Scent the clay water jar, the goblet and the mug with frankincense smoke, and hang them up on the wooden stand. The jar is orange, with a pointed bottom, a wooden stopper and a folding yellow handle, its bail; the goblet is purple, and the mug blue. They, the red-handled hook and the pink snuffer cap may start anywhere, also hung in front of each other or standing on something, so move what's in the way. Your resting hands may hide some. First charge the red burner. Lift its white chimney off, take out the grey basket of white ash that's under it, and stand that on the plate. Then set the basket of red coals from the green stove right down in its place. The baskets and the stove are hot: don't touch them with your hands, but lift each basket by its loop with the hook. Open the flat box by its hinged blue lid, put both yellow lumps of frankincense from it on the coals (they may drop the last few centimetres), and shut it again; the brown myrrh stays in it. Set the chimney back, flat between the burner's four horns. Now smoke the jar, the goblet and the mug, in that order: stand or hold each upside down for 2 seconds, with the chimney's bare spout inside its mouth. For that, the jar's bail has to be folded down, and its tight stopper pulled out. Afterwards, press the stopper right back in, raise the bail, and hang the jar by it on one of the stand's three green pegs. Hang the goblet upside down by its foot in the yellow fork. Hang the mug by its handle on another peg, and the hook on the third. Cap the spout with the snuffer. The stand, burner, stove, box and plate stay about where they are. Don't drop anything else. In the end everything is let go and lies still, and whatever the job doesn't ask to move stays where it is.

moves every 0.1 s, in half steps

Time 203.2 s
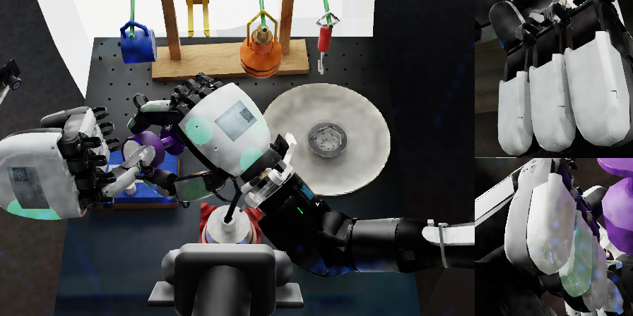C561 R474663341408539500526562426043 L468655337560572535579451463058

L489488495
L489488495
L489486495
L489486495
L491490497
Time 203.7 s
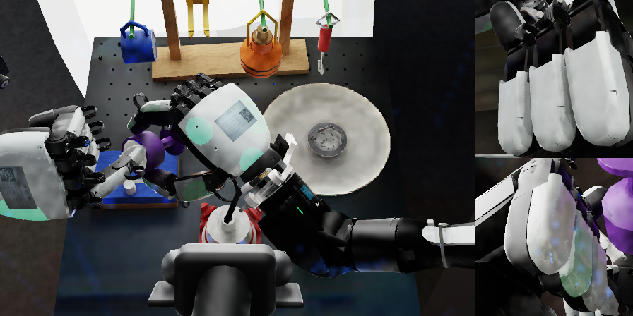C561 R474663341408539500526562426043 L466653336560572535579451463058

L496494499
hold
hold
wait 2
R504500501510498493490 L493494504489494500500
R508502500520496486490 L487488507477488498500
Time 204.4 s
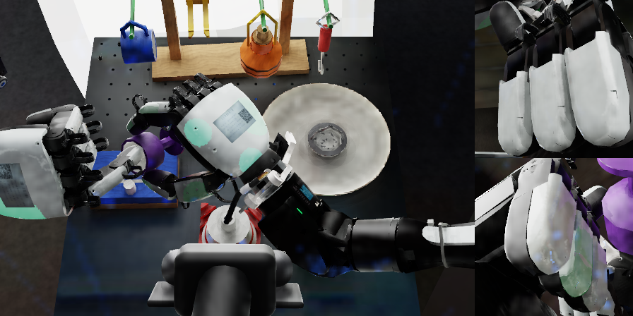C561 R474663341409541501528564428043 L465652336560574531580449468058

R513504498528496480490 L483480512473484493500
R518502501531496480490 L483478512469482489500
R521502501532496478490 L483478512467482488505
R523504502534496477490 L485480510467482488505
R523504500532498478490 L486482512469482486506
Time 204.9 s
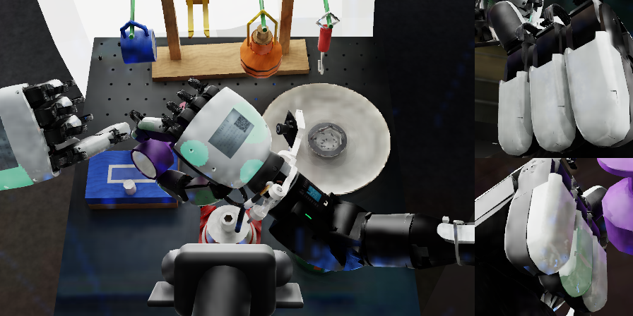C561 R477664341417555510543574449043 L462648338563576517577437495059

R523504500532498478490 L487482513469482486506
R523504497532496478490 L490486513467482485506
R521506495532496478490 L493486516470482485506
R521506495532496478490 L493494516467482485506
R521506493532496478490 L493496518467484485506
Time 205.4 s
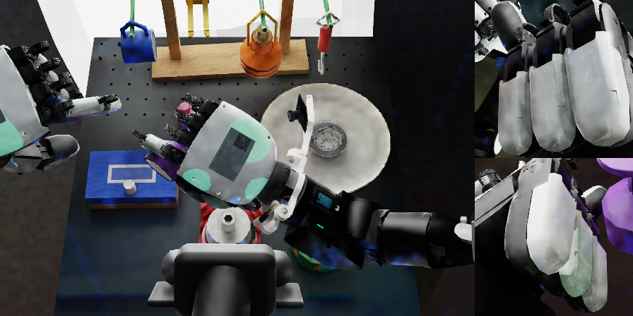C561 R481665340427564525558577472043 L461645340571570504567430525061

R521504493534498477490 L492500520466484486506
R522506491534498477490 L492502523467484485506
R521506490532496478490 L491504527467482485506
R521506490532496478490 L492510528466484486506
R522506491532498478490 L492514531464486488506
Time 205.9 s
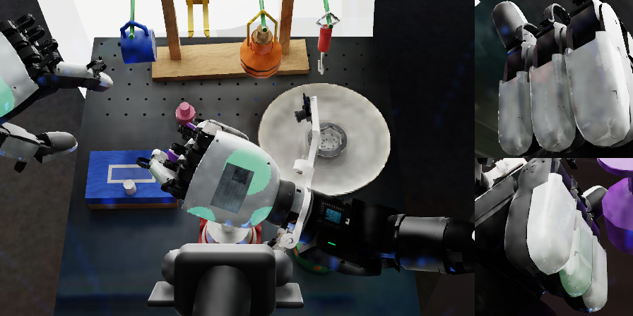C561 R485666337438567542572569496043 L459646345579561494553435554064

R522506491532498478490 L493516533464486488506
R521508490532496478490 L491520536464486488506
R521506490532496478490 L492522537466486486506
R524506490532498478490 L491526541466486486505
R524506490532498478490 L491530541463486486505
